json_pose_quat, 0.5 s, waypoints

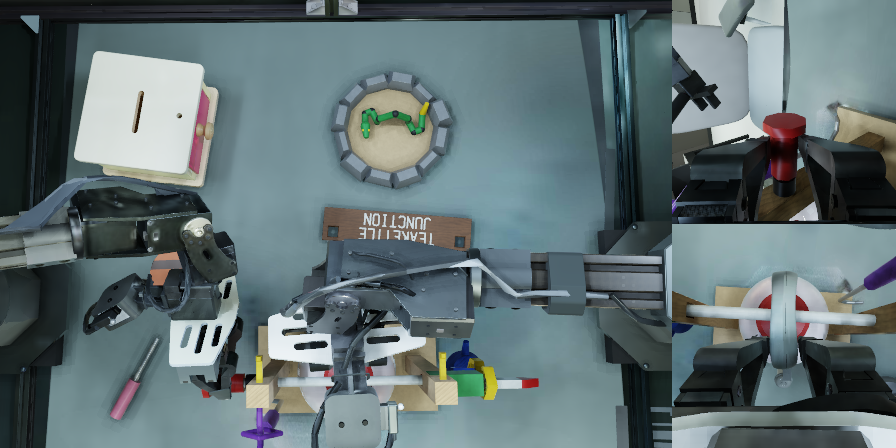R -68 -18 184, -42 -2 -91, -6 100 1, 23. L -97 121 174, -77 0 -63, 63 1 -77, 18. Camera 2 -8 858, 12 0 -99, -1 -100 0
{"right": {"position": [-0.068, -0.018, 0.184], "rotation": [0.213, 0.032, -0.976, 0.004], "gripper": 0.023}, "left": {"position": [-0.097, 0.121, 0.174], "rotation": [0.304, -0.634, -0.644, 0.301], "gripper": 0.018}}

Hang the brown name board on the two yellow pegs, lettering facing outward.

{"right": {"position": [-0.064, -0.019, 0.177], "rotation": [0.214, 0.032, -0.976, 0.010], "gripper": 0.062}, "left": {"position": [-0.095, 0.117, 0.176], "rotation": [0.298, -0.633, -0.649, 0.300], "gripper": 0.042}}
